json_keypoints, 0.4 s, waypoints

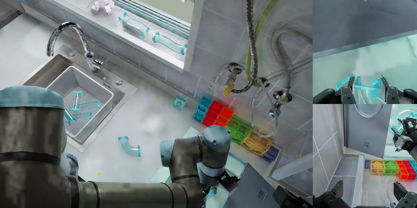R 377 -285 628, 48 -3 -87, 1 100 -3, 88. L 356 -144 281, -26 -27 -93, -93 33 17, 47. Camera 166 -47 1156, 39 27 -88, 56 -83 0
{"right": {"points": [318.5, -281.5, 733.3, 376.4, -339.2, 630.3, 377.0, -231.7, 626.6]}, "left": {"points": [387.6, -111.3, 392.3, 325.1, -132.5, 286.7, 386.9, -154.7, 275.6]}}

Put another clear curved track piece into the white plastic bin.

{"left": {"points": [387.6, -111.4, 388.0, 343.6, -139.1, 279.0, 368.4, -148.0, 274.6]}}
